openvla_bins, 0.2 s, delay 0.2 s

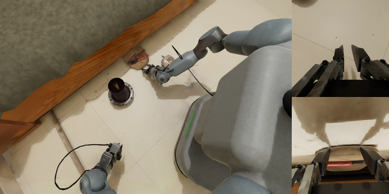R -9 -254 1163, -44 -38 81, -81 56 -18, 60. L -158 296 846, 20 -19 96, 92 38 -11, 17. Camera 1056, 0 -29 -96

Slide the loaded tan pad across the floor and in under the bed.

111 107 134 129 127 127 150 128 128 128 128 128 128 45
